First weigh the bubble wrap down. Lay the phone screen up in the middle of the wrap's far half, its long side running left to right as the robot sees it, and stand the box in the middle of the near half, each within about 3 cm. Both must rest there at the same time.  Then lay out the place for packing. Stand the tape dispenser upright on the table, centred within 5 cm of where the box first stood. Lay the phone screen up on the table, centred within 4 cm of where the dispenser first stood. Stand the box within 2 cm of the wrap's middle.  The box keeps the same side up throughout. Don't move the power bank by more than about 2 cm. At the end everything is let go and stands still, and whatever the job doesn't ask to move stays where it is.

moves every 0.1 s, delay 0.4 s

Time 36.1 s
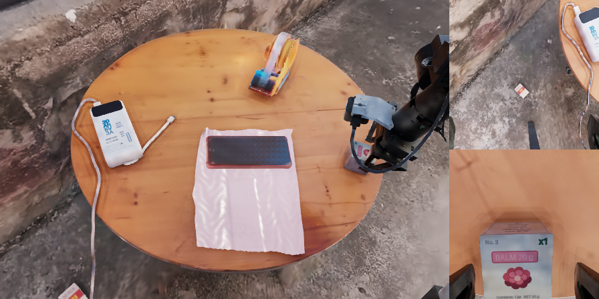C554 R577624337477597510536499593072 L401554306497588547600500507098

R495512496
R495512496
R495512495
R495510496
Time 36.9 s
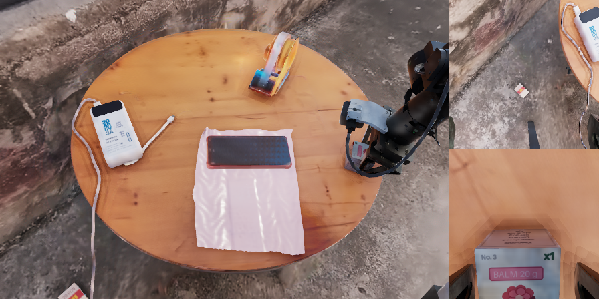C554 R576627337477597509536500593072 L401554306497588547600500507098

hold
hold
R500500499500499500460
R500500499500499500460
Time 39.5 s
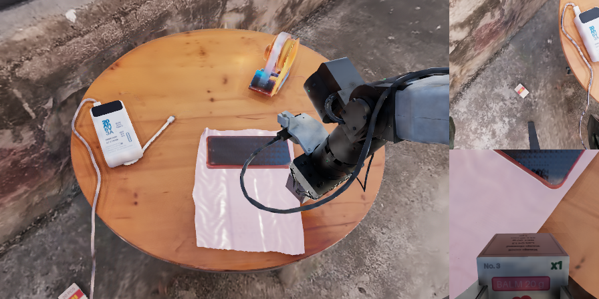C554 R541622316489598515584501554037 L401554306497588547600500507098

R477491504506530502490
R480494506506526502490
R482496505506522502490
R479498504506518501490
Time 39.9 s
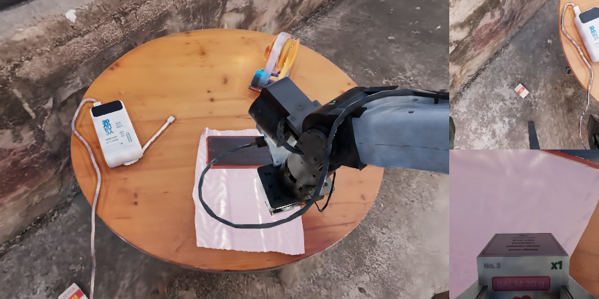C554 R529622310497598518596498528036 L401554306497588547600500507098

R481497504506514502490
R487497508506511502490
R491498510506508502490
R491500512506506502490
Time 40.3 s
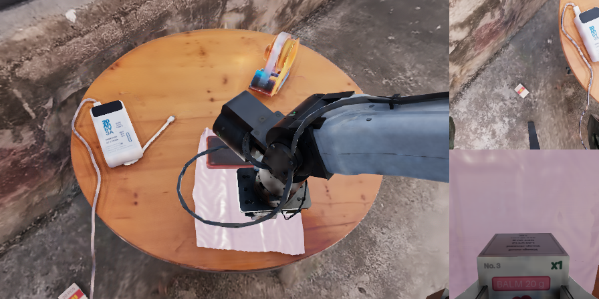C554 R523623307501598520600497506036 L401554306497588547600500507098

R491500512506504502490
R491500511506503502490
R493501510506502502490
R495502510505502501490
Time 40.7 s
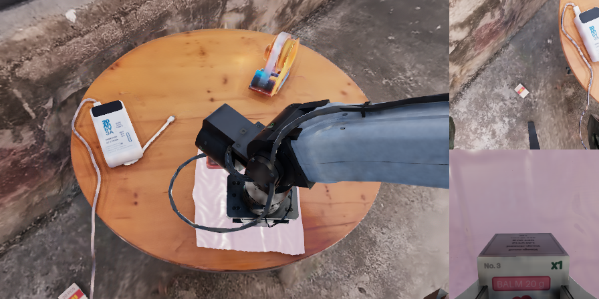C554 R520626306504598520600497498036 L401554306497588547600500507098

R497502509505502501490
R498501508504502500490
R498501508504501500490
R498500508504501500490
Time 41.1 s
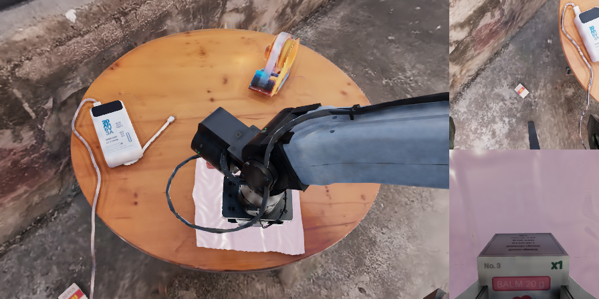C554 R519627306503598521600498496036 L401554306497588547600500507098

R498500508504501500490
R498500507504501500490
R498500507504501500490
R499500507503501500490
R499500505
R500500503
R500500502
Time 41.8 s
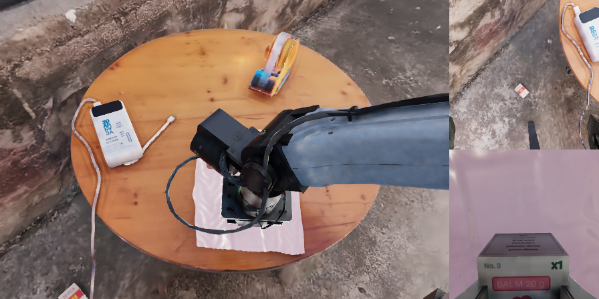C554 R519627307503598522600498496037 L401554306497588547600500507098

hold
hold
hold
R500500500500500500536
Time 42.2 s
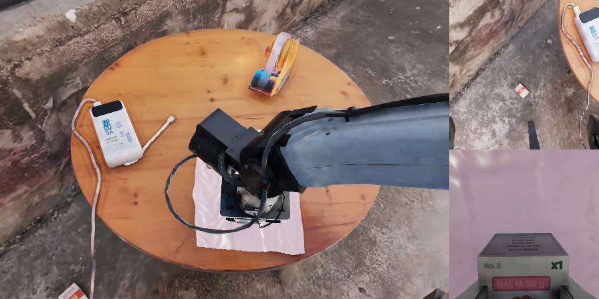C554 R518627308503597524600498496037 L401554306497588547600500507098

R500500500500500500536
R500499500500500500531
R501498498
R501497497
R501497497
R501497498
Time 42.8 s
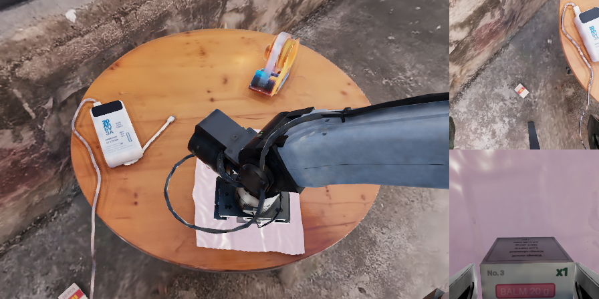C554 R518628309503597525600498496070 L401554306497588547600500507098

R501487500499500500527
R501476502499500501527
R500467513502501501515
R499462524504502502500
R502468533506503501500
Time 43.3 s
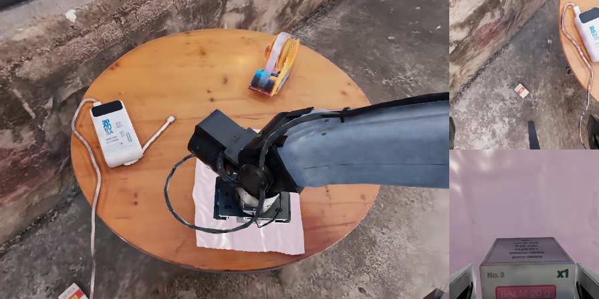C554 R518628308504597525600497495077 L401554306497588547600500507098

R506475537507504499500
R508482540508504498500
R507487542509504497500
R506491544509503497500
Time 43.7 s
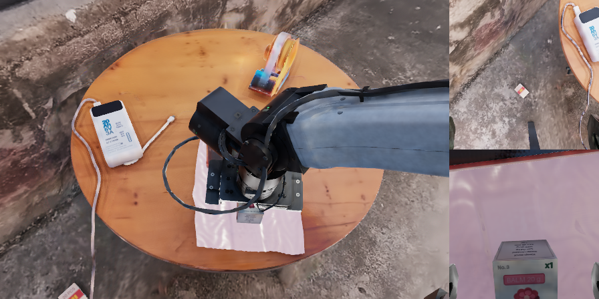C554 R518620313503596526600499492097 L401554306497588547600500507098

R505492546509503497500
R504490549510504497500
R503488551511504498500
R503488551511504498500
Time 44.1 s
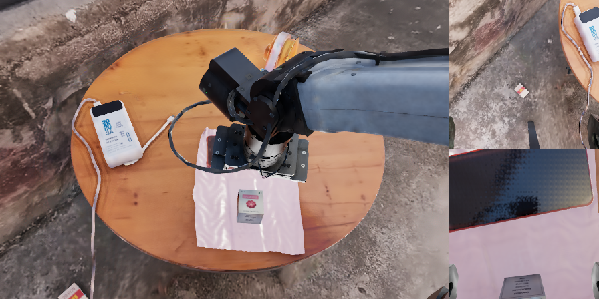C554 R520615323505595532599500486097 L401554306497588547600500507098

R504489550511504497500
R504489550512504497500
R503489550512504497500
R504489551512505497500
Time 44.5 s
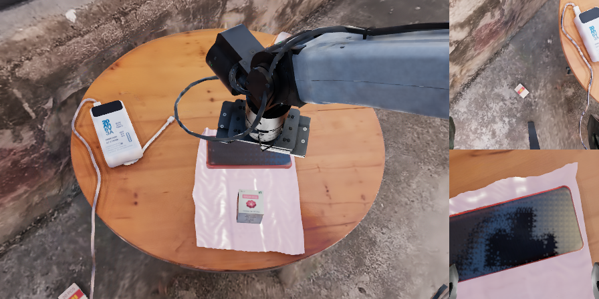C554 R523613337511591539598498478097 L401554306497588547600500507098

R504488552511505497500
R505488552511505496500
R505488551511505496500
R505489548511505496500
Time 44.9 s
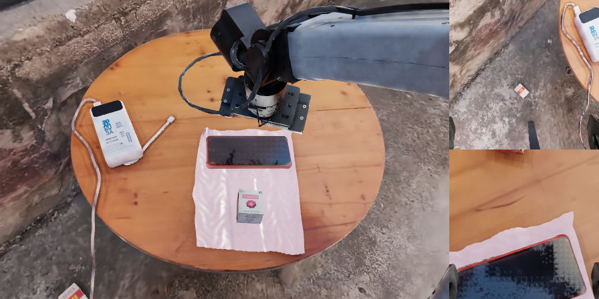C554 R525611351515587546596498472097 L401554306497588547600500507098

R505491542510504496500
R504492536508504496500
R504493531508503496500
R503494527507503496500
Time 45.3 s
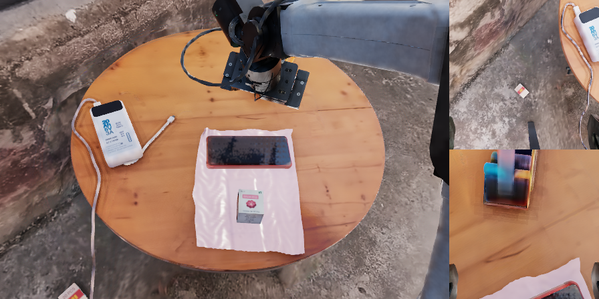C554 R526608363520583552594498467097 L401554306497588547600500507098

R503496522506503496500
R502496520505502497500
R502496518505502498500
R503496517505502498500
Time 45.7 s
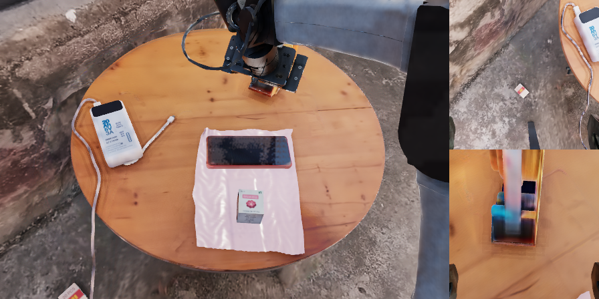C554 R528606374525578557592498461097 L401554306497588547600500507098

R502497517505502498500
R502497518505502498500
R501498516504502498500
R500498513504501498500
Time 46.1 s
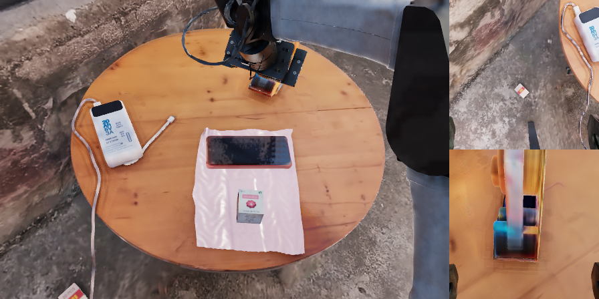C554 R528605378528575559591498459097 L401554306497588547600500507098

R500499510503501499500
R500499508
R500499508
R499500508
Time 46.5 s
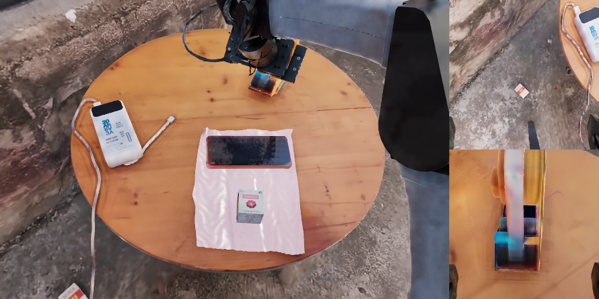C554 R529605381530574560591497458097 L401554306497588547600500507098

R500500507
R500500505
R500499503
R499498502
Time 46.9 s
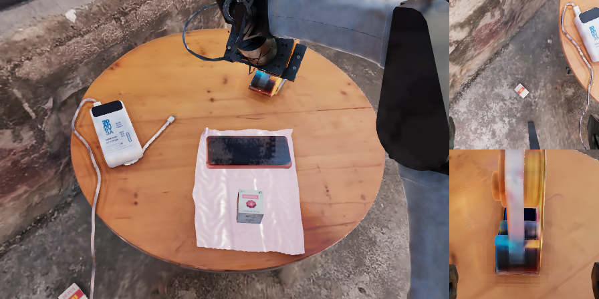C554 R529604382531573561590497457097 L401554306497588547600500507098

R499498501
hold
hold
hold
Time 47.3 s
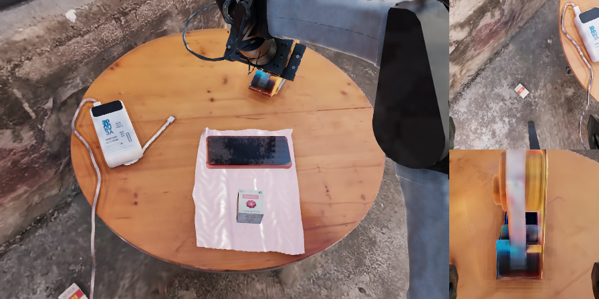C554 R529605383532572562590497457097 L401554306497588547600500507098

hold
R501509502
R502517504
R504529507500499500500
R506539507499498499500
R508544509498498499500
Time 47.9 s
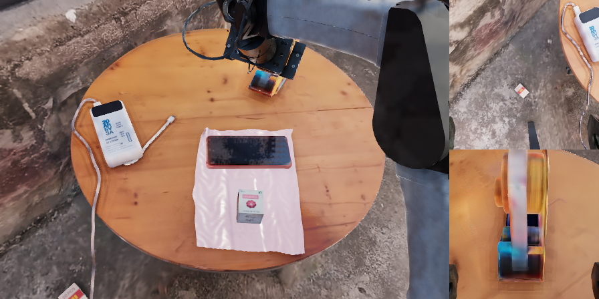C554 R529604383531572562590498457097 L401554306497588547600500507098

R506541512
R503529510
R502523509499498502500
R501518508499497502500
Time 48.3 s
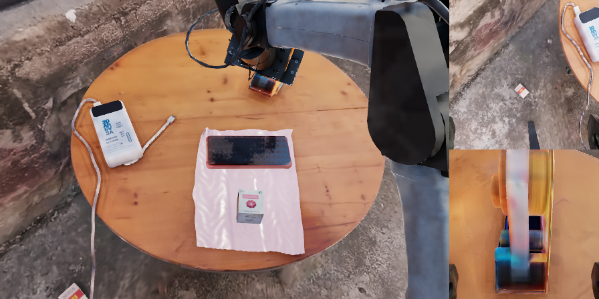C554 R530611386532571563590497457097 L401554306497588547600500507098

R501519508499498502500
R501518507499498502500
R499514506499498502500
R498510507500498503500
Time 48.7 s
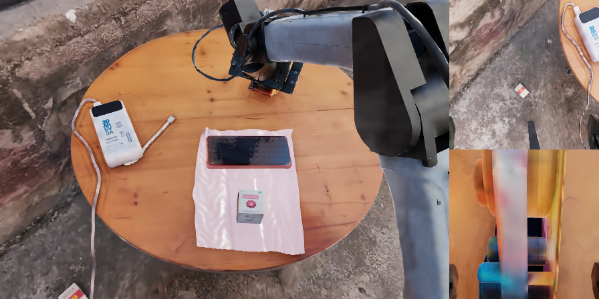C554 R533619390533571563590496457097 L401554306497588547600500507098

R498508507500498503500
R498507507500498503500
R498507506499498503500
R498507506499498503500
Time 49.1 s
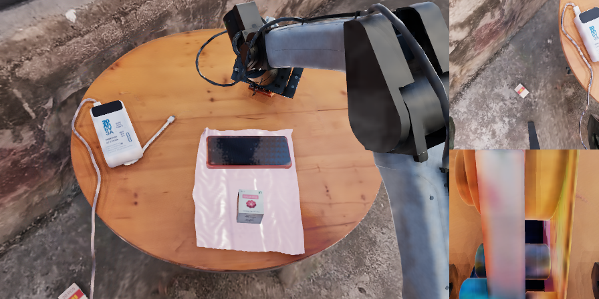C554 R534624391533571562590495457097 L401554306497588547600500507098

R497506504499498502500
R496505502
R496504501
R495503501
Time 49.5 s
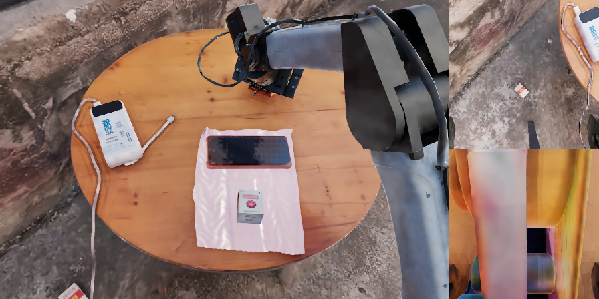C554 R535626393533571562590496457097 L401554306497588547600500507098

R496503500
R496503500
R497503499
R497503499
